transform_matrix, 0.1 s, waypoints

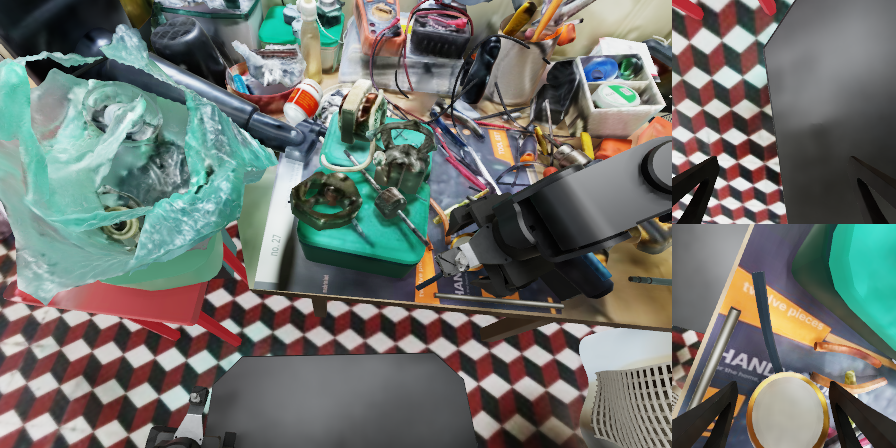R 385 -172 34, 15 19 -97, 91 36 21, 71. L 143 276 -289, 15 11 -98, -11 -99 -12, 99. Base. Camera 217 23 424, 49 -2 -87, -2 -100 2
right matrix: -0.389 0.909 0.151 0.385 0.913 0.360 0.191 -0.172 0.119 0.213 -0.970 0.034; gripper: 0.071
left matrix: 0.982 -0.113 0.151 0.143 -0.130 -0.986 0.107 0.276 0.137 -0.125 -0.983 -0.289; gripper: 0.099
base: 0.000 0.000 0.000

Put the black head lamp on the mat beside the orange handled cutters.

right matrix: -0.389 0.910 0.145 0.383 0.914 0.361 0.187 -0.173 0.118 0.205 -0.972 0.034; gripper: 0.073
left matrix: 0.981 -0.111 0.159 0.143 -0.128 -0.986 0.103 0.276 0.146 -0.122 -0.982 -0.289
